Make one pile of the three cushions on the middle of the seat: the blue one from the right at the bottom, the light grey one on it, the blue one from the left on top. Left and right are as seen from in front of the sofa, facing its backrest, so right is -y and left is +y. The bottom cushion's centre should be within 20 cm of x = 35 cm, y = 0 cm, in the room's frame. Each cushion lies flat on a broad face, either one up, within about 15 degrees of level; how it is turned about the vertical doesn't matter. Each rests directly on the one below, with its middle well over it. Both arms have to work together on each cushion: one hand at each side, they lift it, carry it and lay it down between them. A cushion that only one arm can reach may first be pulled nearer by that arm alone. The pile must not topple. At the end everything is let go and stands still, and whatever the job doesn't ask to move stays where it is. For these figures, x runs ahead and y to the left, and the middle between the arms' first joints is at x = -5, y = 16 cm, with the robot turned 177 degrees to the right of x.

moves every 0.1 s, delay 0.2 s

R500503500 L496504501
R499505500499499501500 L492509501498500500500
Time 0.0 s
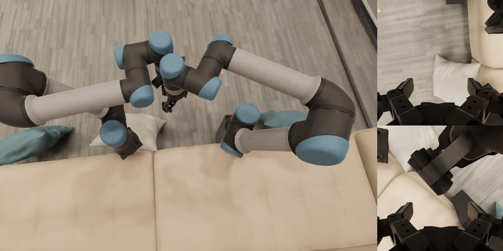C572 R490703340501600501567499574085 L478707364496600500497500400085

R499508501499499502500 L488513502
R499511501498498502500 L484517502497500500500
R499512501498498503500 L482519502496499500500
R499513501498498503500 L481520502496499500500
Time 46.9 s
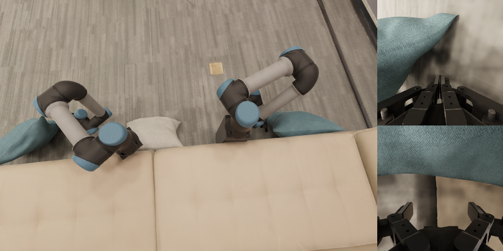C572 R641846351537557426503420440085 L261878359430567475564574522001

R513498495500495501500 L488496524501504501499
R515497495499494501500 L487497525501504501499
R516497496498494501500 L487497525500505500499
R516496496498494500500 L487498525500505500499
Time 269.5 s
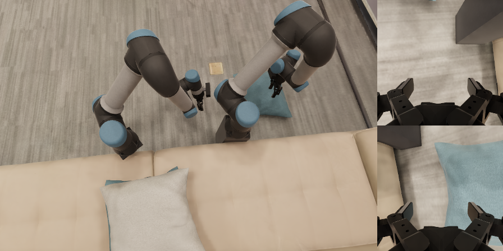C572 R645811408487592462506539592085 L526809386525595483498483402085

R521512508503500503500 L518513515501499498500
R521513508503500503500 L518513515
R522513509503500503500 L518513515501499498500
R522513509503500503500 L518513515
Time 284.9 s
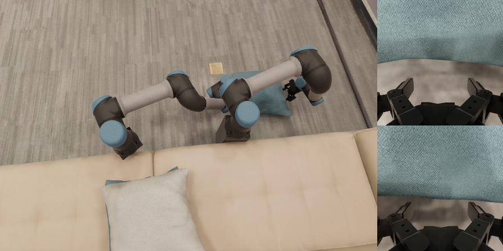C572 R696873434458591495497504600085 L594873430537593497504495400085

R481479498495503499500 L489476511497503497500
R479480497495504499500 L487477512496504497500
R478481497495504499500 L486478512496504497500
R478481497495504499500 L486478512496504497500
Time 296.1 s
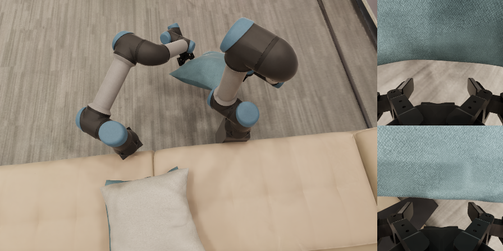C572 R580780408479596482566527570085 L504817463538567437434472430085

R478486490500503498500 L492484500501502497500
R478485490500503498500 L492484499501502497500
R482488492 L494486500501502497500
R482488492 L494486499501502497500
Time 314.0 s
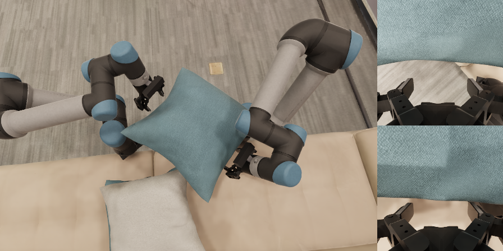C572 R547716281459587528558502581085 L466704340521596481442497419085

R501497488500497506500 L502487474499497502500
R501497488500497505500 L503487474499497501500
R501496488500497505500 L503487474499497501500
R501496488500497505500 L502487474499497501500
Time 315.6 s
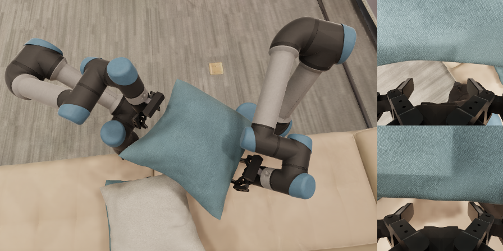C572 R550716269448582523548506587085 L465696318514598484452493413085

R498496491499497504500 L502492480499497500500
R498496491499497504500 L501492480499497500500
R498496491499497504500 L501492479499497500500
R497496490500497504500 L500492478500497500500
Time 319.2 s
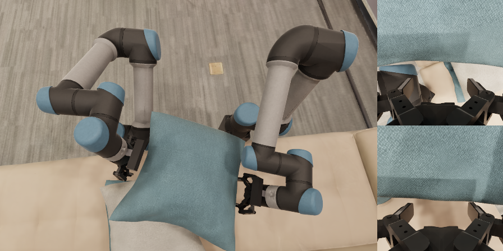C572 R547714248438578509523507597085 L453688273513599489476492403085

R490492491500497499500 L493500478501496497500
R490492491500497499500 L492501477501496497500
R489492491500497499500 L492501477500496497500
R489492491500497500500 L492501477500496497500
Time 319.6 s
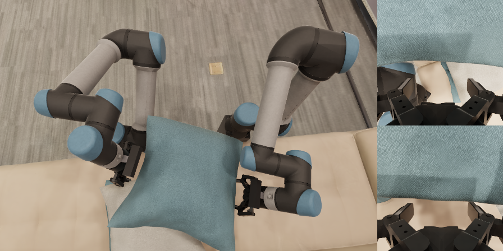C572 R546713246439579507520506598085 L450688268514598490479493402085

R491493493 L495500482500496498500
R490493493500498500500 L494501482500496497500
R490493493500497500500 L494501482500496497500
R489492493500497499500 L493502481501496497500
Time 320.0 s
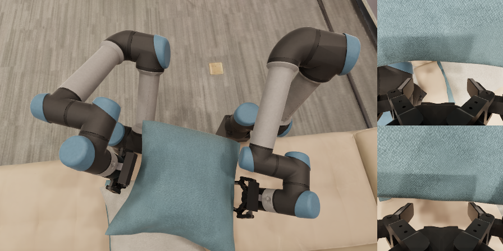C572 R544712244440580506517506598085 L448688263516598491482494402085

R488492493500497499500 L492502479501496497500
R488492493500497499500 L491502479501496497500
R488492492501497499500 L491503478501496496500
R487491492501497499500 L491503478501496496500
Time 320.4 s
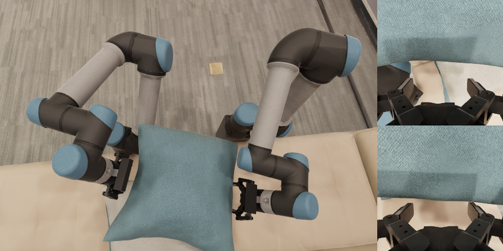C572 R543711243441581505515505599085 L445689258518598493485495401085

R487491492501497498500 L491503478500496496500
R489492494 L493502483500497497500
R489492494500498499500 L493502483500497497500
R489492495500498499500 L493502483500497497500
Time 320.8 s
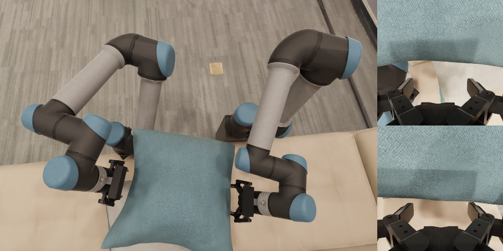C572 R541711241443582504512503599085 L443690254520598494487497401085

R488492494500497499500 L492503481500496497500
R487492494500497498500 L491504480501496496500
R486492493500497498500 L491504479501496496500
R486492493501497498500 L490504479501496496500
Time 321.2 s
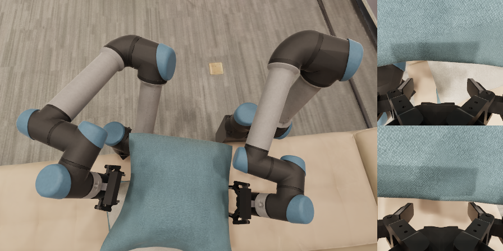C572 R539709239444583503509502600085 L440691250522597495490498401085

R486492493501497498500 L490504479501496496500
R486491493501497498500 L490504479500496496500
R488492495 L493503484500496497500
R488492495500498499500 L493503484500496497500
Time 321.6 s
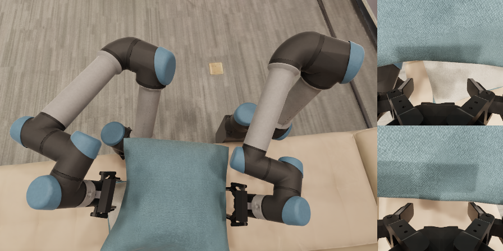C572 R536708238446584502506501600085 L437692245525597497493499400085

R487493496500497499500 L493504484500496497500
R486492495500497498500 L492504482500496497500
R485492495500497498500 L491505481501496496500
R485492494501497498500 L490505480501496496500
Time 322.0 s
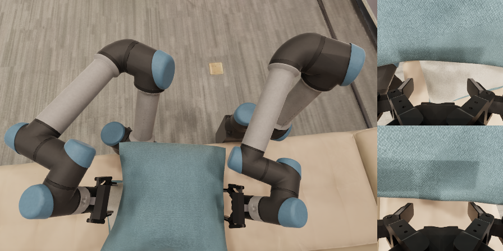C572 R534708237448585501503500600085 L434693241527596499496500400085

R484491494501497498500 L490505480501496496500
R484491494501497498500 L490505480501496496500
R484491494501497498500 L490506480500496496500
R487493496 L493504484500497496500
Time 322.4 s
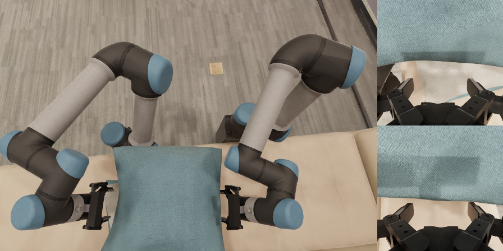C572 R532707235450587501501500600085 L432694237529596500498501400085

R487493496500498498500 L493505484500496496500
R486493496500497498500 L493505484500496496500
R485493496500497498500 L492505482500496496500
R484493495500497498500 L491506481500496496500
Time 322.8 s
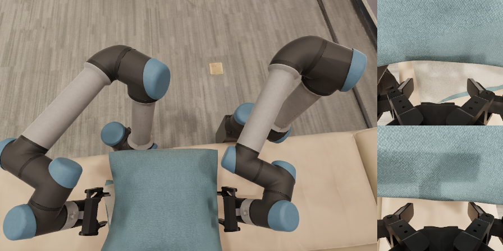C572 R529706234452588500498499600085 L429696232532595502502502400085

R484492495500497498500 L491506481500496496500
R483492494500497498500 L491506480500496496500
R483492495500497498500 L491506480500496496500
R483492495500497498500 L491506480500496496500
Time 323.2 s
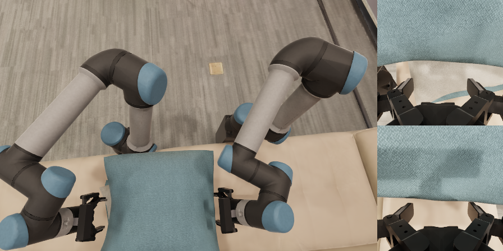C572 R526705233455589499494499600085 L426698228534594504505502400085

R486493496500497498500 L493505484500496497500
R486493496500497498500 L493505484500496497500
R485494496500497498500 L493505484500496497500
R484494495500497498500 L493506483500496496500
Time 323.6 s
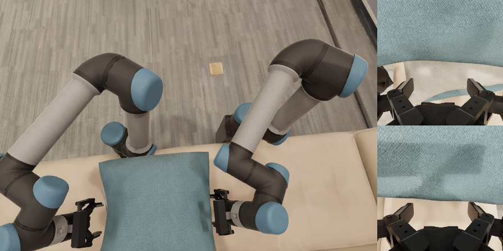C572 R523704231457590498491498600085 L423699224537593505508502400085

R483493495500497498500 L492507482500496496500
R483493495500497497500 L492507481500496496500
R482493495500497497500 L492507481500496496500
R482493495500497497500 L491507480500496496500
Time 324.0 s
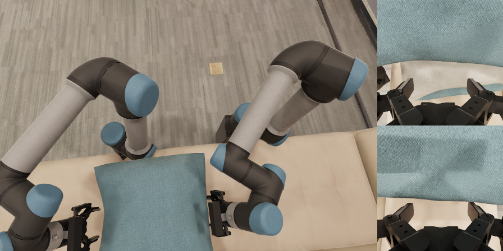C572 R521703230460591497488498599085 L420701219539592507511503401085

R482493495500497497500 L491507480499496496500
R485494496500497498500 L494506484499496496500
R485494496500497498500 L494506484499496496500
R484495496499497498500 L494506484499496496500
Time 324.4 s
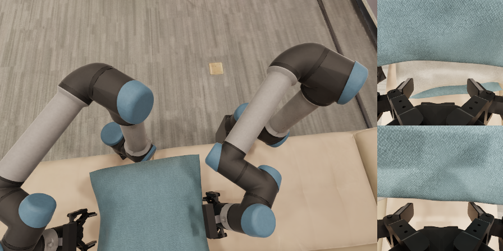C572 R517702229463593496485499599085 L417703215541591508514502401085

R483495495499497498500 L494507483499496496500
R482495495499497498500 L493507482499496496500
R482494495499497498500 L493508481499496496500
R481494494499497497500 L492508480499496496500
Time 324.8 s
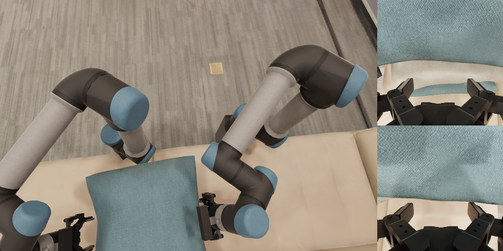C572 R515701228465594494482499598085 L415705211543590509517501401085

R481494494499497497500 L492508480499496496500
R481494494499497497500 L492508480499496495500
R484495496499497498500 L495506484499496496500
R488501498 L498509489499497497500
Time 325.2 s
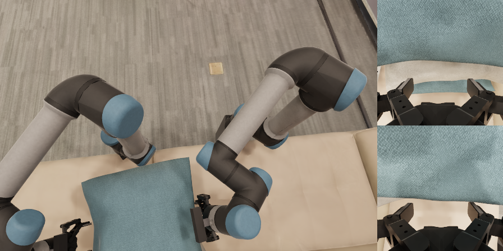C572 R511701226468595493479501598085 L412707206546589509520500402085

R491506499 L500511494
R494510500 L502513497
R495512500 L503514499
R496513501 L503515500
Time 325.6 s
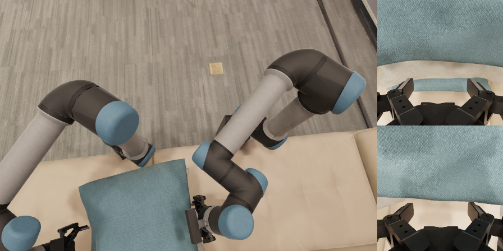C572 R509701226470595491477501597085 L411710204547588510522499402085

R496513501 L504514501
R497512501 L504513501
R497511501 L504512501
R497510501 L504511501
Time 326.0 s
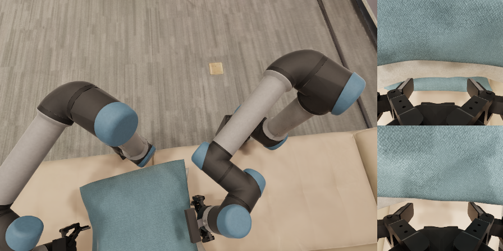C572 R509704225470595491477502597085 L410713203547588509522499402085

R497509501 L504511501
R497509501 L504510502
R497508501 L504509502
R497507501 L504508502
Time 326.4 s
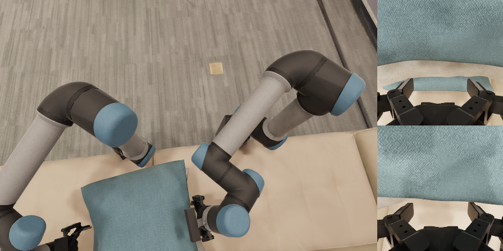C572 R509707225470595491477502597085 L410715203547588509522499402085

R497506501 L504507502
R497506501 L504507502
R497505501 L504506501
R497505501 L505506501
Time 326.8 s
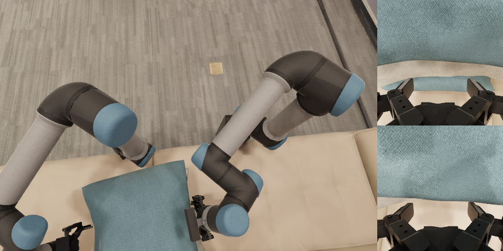C572 R509708225470595491477502597085 L410717203547588509522499402085

R497504501 L505506501
R497504502 L505506502
R497504502 L505506502
R497504502 L505505502
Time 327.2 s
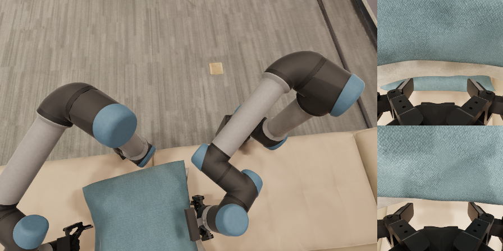C572 R509709225470595491477502597085 L410718203547588509522499402085

R497504501 L505505502
R497504501 L505505502
R497504501 L504505502
R497504501 L505505502
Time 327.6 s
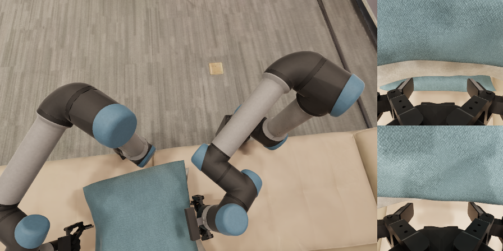C572 R509710225470595491477502597085 L410719203547588509522499402085

R497503501 L505505502
R497502501 L505504502
R497501501 L505503502
R497501501 L505502502
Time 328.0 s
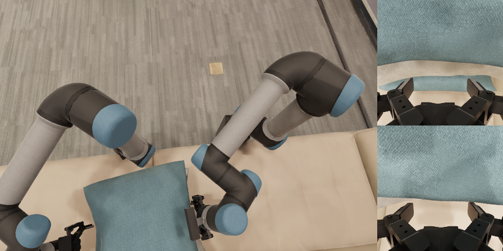C572 R509711225470595491477502597085 L410720203547588509522499402085

R497500501 L505502502
R497500501 L505501502
R497500501 L505501502
R497500501 L505501502
R497500501 L505501502
R497500501 L505501502
R497500501 L505501502
R497500501 L505501502
R497500501 L505501502
R503501503 L499504500
R508502504 L494506499
R509503504 L493506499
R514500505 L488505498
R517498505 L485503496
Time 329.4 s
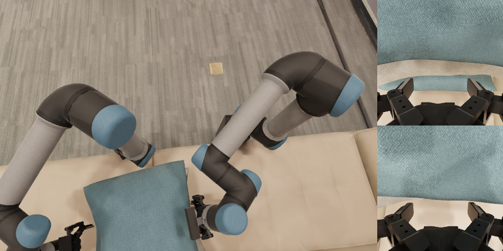C572 R509712226470595492477501597085 L410721203547588510522499403085

R521496506 L481501495
R523495507 L478500494
R525495507 L477499494
R523495507 L478499495
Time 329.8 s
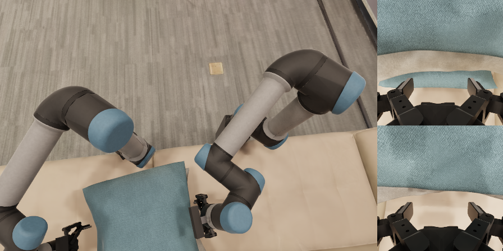C572 R513712227469595491478502597085 L406722203548587510522499403085

R520491506 L482494495
R517486505 L485489496
R514482505 L487484497
R513479504 L489481497
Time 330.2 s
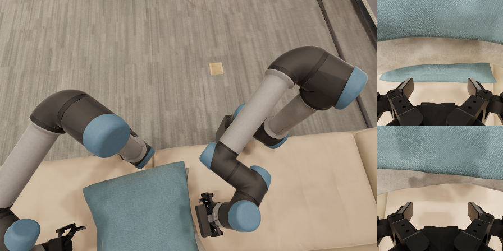C572 R518710228469595491478502597085 L401721201548587510522499403085

R512476504 L489479497
R511475503 L490478497
R511474503 L490478497
R509477503 L491481498
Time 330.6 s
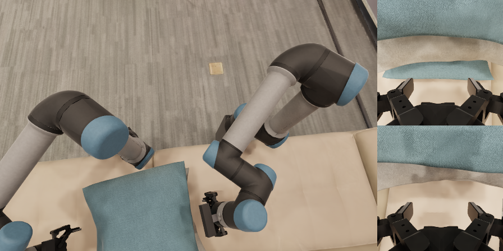C572 R520707229469595492478501597085 L399717201548587510522499403085

R508477502 L492480498
R507476502 L494479498
R507475502 L494478499
R506473502 L495477499
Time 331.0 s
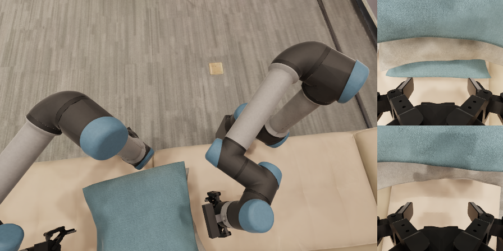C572 R522701229469595492478501597085 L397712200548587510522499403085

R506473502 L495476499
R506472502 L495475499
R506472502 L495475499
R506474502 L495476499
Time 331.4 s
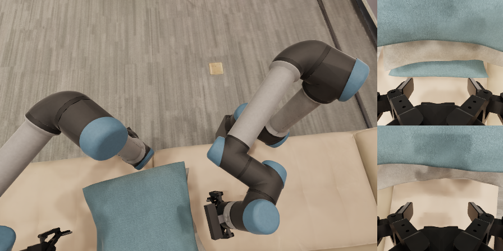C572 R523695229469595492478501597085 L396706200548587510522499403085

R505480501 L496482499
R504486501 L497488499
R503491501 L498493499
R502494501 L499496500
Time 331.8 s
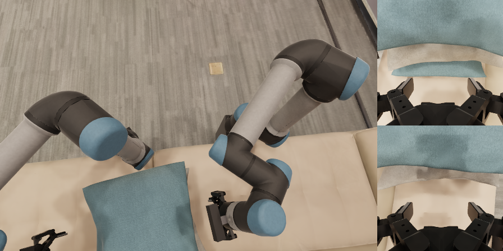C572 R524690229469595492478501597085 L395701200548587510522499403085

R502496501
R502497501
R501498500
hold
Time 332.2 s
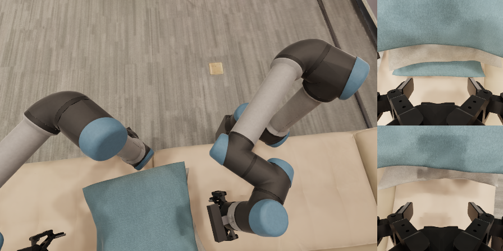C572 R525689230469595492478501597085 L394700200548587510522499403085

hold
hold
hold
hold
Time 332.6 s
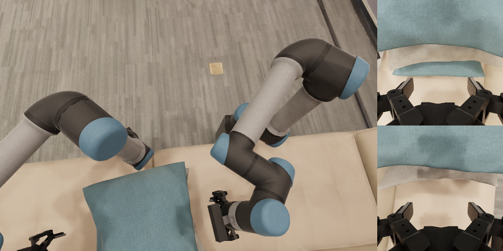C572 R525689230469595491477502597085 L394700200548587510522499403085

hold
hold
hold
hold
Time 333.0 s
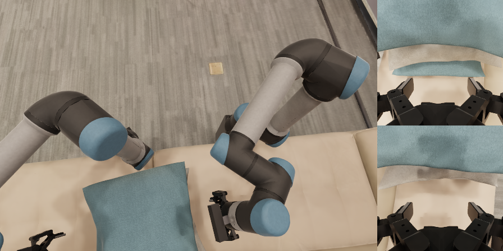C572 R525689230469595491477502597085 L394700200548587510522499403085

hold
hold
hold
hold
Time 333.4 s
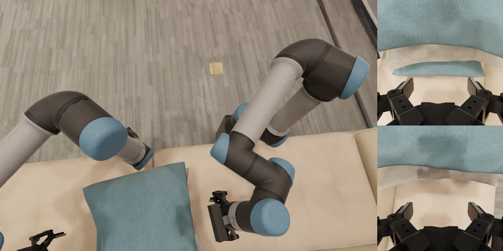C572 R525689230469595491477502597085 L394701200548587510522499403085

hold
hold
hold
hold
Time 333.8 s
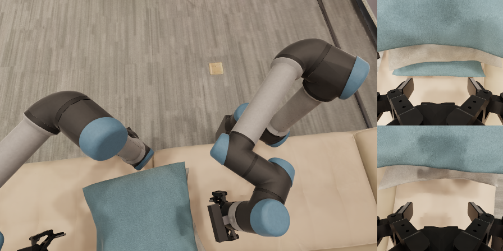C572 R525689229469595491477502597085 L394701200548587510522499403085

done
